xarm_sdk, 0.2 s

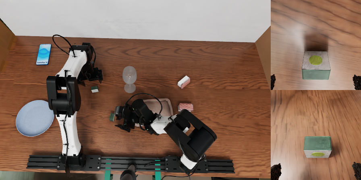R 218 79 47, 14 81 -57, 99 -17 1, 79. L 406 234 63, -16 -3 -99, 23 -97 -1, 80. Camera 1 0 919, 40 0 -92, 2 -100 1
right.set_servo_cartesian([218.3, 79.3, 47.3, 178.7, -55.4, 81.4])
right.set_gripper_position(705)
left.set_servo_cartesian([405.5, 234.5, 63.0, -179.5, 9.2, 13.2])
left.set_gripper_position(718)

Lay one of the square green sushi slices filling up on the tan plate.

right.set_servo_cartesian([224.8, 100.0, 27.9, 179.9, -54.6, 79.3])
right.set_gripper_position(699)
left.set_servo_cartesian([394.4, 229.2, 34.2, -178.8, 9.9, 12.0])
left.set_gripper_position(713)
